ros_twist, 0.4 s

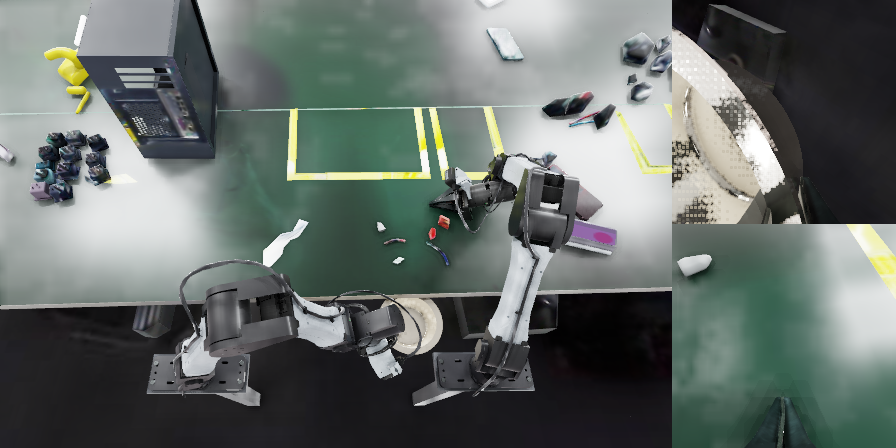R 418 -252 12, 5 89 -46, 99 -9 -7, 0. L 96 -112 -48, 18 -51 -84, -32 78 -54, 13. Camera -124 27 939, 46 -2 -89, -1 -100 1

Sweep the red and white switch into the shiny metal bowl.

right_twist: {linear: {x: -0.003, y: 0.001, z: -0.002}, angular: {x: 0.00, y: 0.03, z: 0.00}}
right_gripper: {position: 0.000}
left_twist: {linear: {x: 0.028, y: -0.046, z: -0.003}, angular: {x: 0.01, y: 0.01, z: 0.01}}
left_gripper: {position: 0.000}
